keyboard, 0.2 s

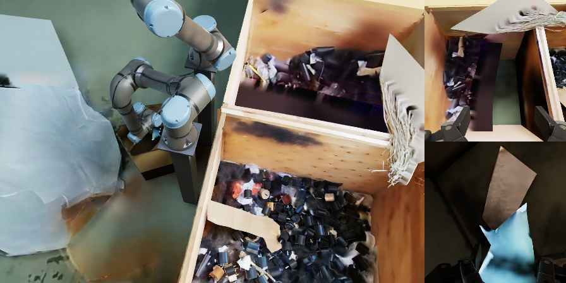R -363 1965 1049, 24 97 -2, -95 24 20, 65. L 342 882 1094, 47 88 -11, -23 0 -97, 87. Camera 2229, 0 90 44, 100 0 0

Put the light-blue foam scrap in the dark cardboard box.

R> d1 f33 w4 j1 x40
